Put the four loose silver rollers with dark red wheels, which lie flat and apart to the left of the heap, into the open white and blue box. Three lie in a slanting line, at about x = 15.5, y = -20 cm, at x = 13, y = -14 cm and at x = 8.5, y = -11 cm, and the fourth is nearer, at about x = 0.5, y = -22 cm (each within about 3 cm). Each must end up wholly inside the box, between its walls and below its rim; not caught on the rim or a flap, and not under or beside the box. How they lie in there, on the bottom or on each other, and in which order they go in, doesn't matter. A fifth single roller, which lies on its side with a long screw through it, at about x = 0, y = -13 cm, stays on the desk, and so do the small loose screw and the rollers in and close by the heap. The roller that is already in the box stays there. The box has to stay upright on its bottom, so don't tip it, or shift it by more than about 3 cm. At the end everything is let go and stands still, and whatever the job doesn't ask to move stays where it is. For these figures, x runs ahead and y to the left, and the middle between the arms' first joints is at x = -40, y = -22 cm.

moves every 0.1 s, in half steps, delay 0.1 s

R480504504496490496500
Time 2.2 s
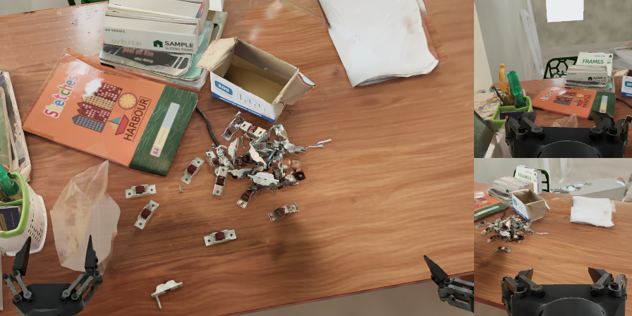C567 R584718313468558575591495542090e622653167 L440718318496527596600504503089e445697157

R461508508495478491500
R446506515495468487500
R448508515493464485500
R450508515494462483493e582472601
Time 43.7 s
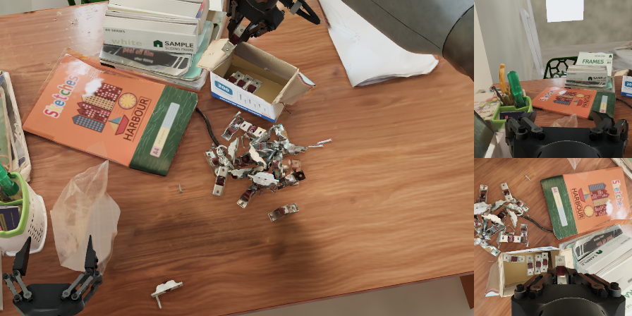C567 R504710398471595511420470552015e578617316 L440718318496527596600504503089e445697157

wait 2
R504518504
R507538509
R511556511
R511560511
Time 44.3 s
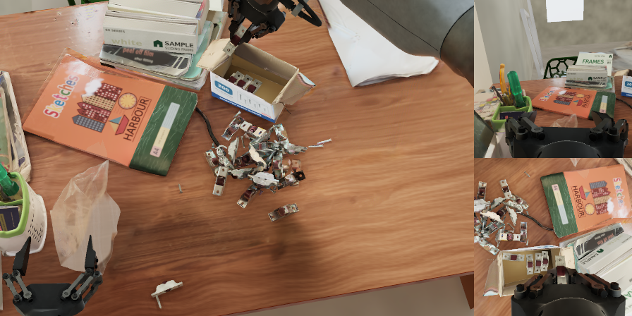C567 R505714399471595511420469552015e577620316 L440718318496527596600504503089e445697157

R509560511
R509560509
R508560505
R506560505
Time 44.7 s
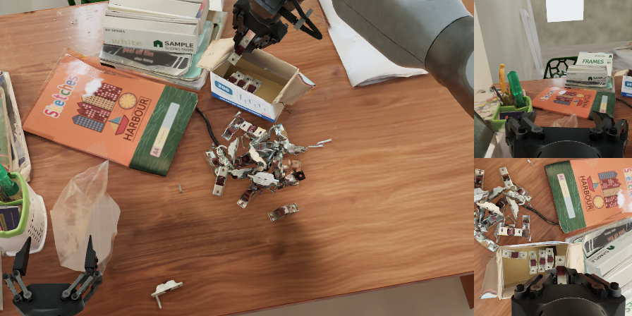C567 R507725401471595511420469552015e574626317 L440718318496527596600504503089e445697157

R504562502
R502562500
R502540498
R500534498
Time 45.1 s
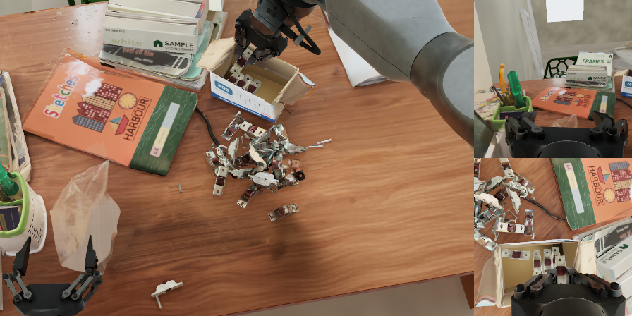C567 R507734402471595511420470552015e572631317 L440718318496527596600504503089e445697157

R500534502
R500538498e498530500
R500528496e502524498
R496522496
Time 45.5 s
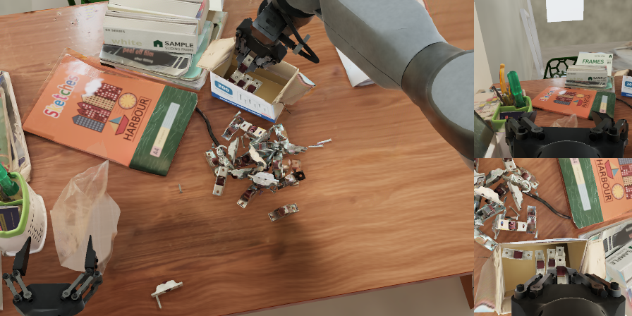C567 R507739402471595511420470552015e571635317 L440718318496527596600504503089e445697157

R502520500
R502520500
R498518500
R498518498
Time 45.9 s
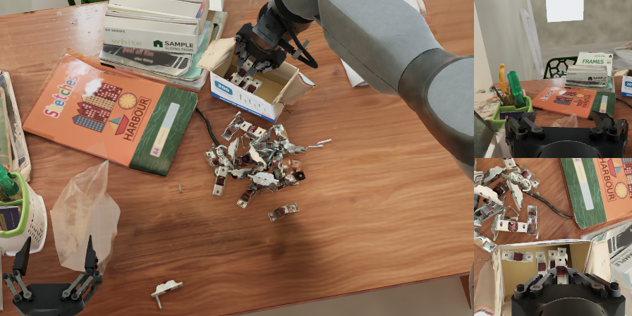C567 R507742402471595511420470552015e570638317 L440718318496527596600504503089e445697157

R498518498
R500514498
R500510500500502500516
R500508500500502500516
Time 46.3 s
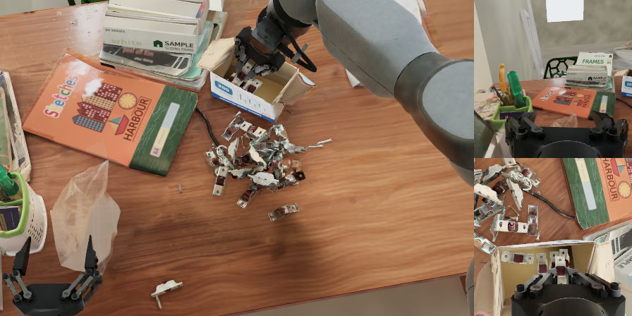C567 R507744402471595511420470552016e569639317 L440718318496527596600504503089e445697157

R500506500500500500514
R500506500500500500505
R498504500
R498504498
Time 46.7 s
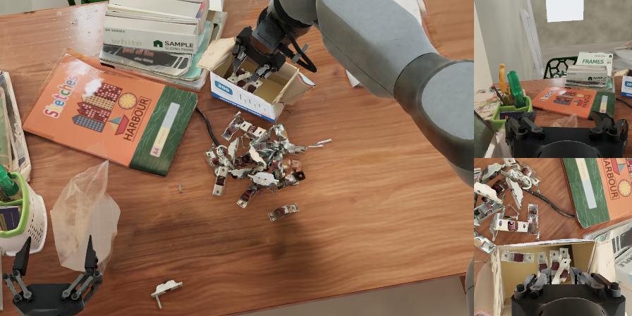C567 R507745402471595511421470553031e569639317 L440718318496527596600504503089e445697157

hold
hold
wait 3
R500482500
R500462500
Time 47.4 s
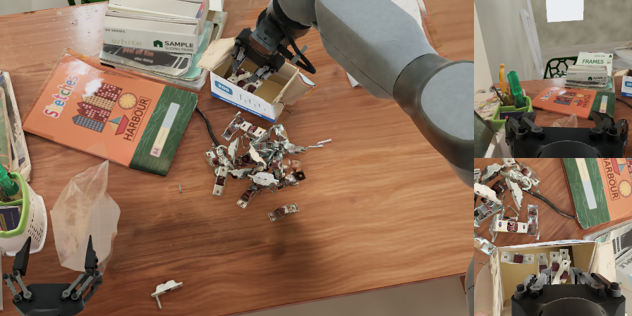C567 R507745402471595511421470553031e570639317 L440718318496527596600504503089e445697157

R504428502
R506408503
R510402501502500502514
R514404497502500502514
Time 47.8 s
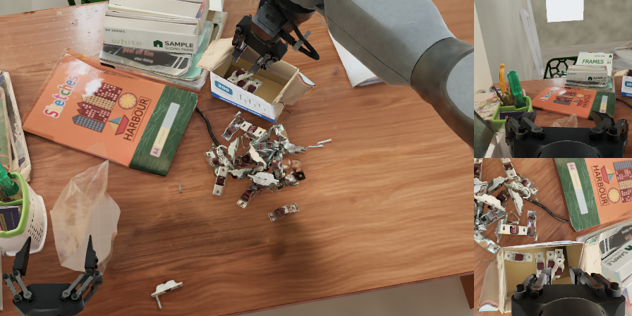C567 R508733401471595510420470553033e574632317 L440718318496527596600504503089e445697157

R516422498502500502528
R512436499502500500521
R508466501500500500513
R500482502
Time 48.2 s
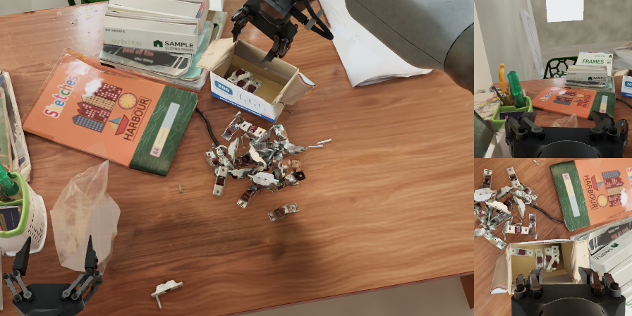C567 R510720400471595511420470552061e580624316 L440718318496527596600504503089e445697157

R502494502
R502496500
R502496502
R502496502
